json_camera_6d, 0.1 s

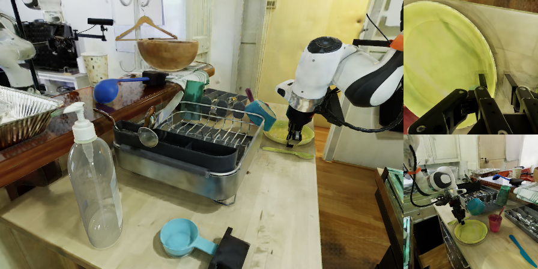R 303 22 764, 7 67 74, -23 73 -64, 24. Camera 378, 2 -89 -45
{"arm": {"position": [0.303, 0.022, 0.764], "rotation": [0.970, 0.128, -0.204, -0.232, 0.734, -0.638], "gripper": 0.024}}

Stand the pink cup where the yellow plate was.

{"arm": {"position": [0.300, -0.004, 0.740], "rotation": [0.970, 0.134, -0.203, -0.235, 0.729, -0.643], "gripper": 0.064}}
